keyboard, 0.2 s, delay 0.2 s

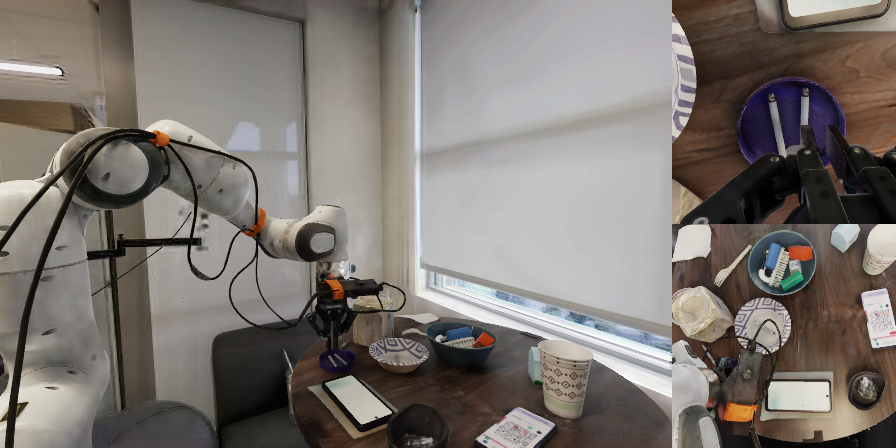R -15 356 796, -1 100 0, -95 -1 -33, 15. Camera 411, 0 7 100, 100 2 0

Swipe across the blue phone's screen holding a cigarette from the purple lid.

> x1
